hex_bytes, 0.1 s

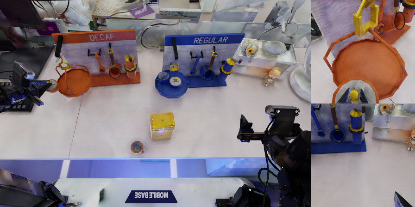R 324 507 232, 0 42 91, 100 0 0, 87. L -388 568 392, 55 44 71, 78 3 -63, 10. Camera 716, 2 88 48, 100 -2 0

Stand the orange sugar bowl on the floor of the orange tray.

80080080080080080000C826807863800800800FFF
